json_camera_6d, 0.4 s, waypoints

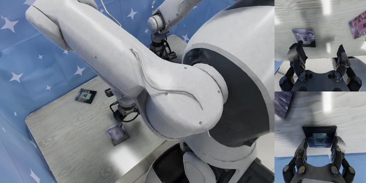R 105 -190 1152, 0 58 81, -86 42 -30, 75. L -38 114 862, -2 57 82, 86 -41 31, 92. Camera 833, 0 -59 -81
{"right": {"position": [0.105, -0.190, 1.152], "rotation": [0.516, 0.696, -0.499, -0.857, 0.418, -0.302], "gripper": 0.075}, "left": {"position": [-0.038, 0.114, 0.862], "rotation": [-0.516, -0.708, 0.482, 0.856, -0.412, 0.311], "gripper": 0.092}}

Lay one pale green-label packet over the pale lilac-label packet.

{"right": {"position": [0.106, -0.204, 1.130], "rotation": [0.516, 0.696, -0.499, -0.857, 0.418, -0.302], "gripper": 0.060}, "left": {"position": [-0.089, 0.154, 0.841], "rotation": [-0.500, -0.705, 0.502, 0.866, -0.401, 0.298], "gripper": 0.092}}
